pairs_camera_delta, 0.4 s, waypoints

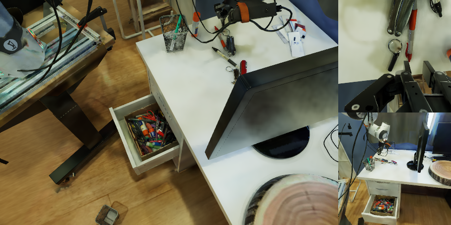R 214 -352 812, -4 13 99, -98 20 -7, 25. Camera 662, 0 -46 -89

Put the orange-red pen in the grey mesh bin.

position x=+1 y=+10 z=+11 rotation rx=-0.5 ry=-1.3 rz=+0.6 grip=-1
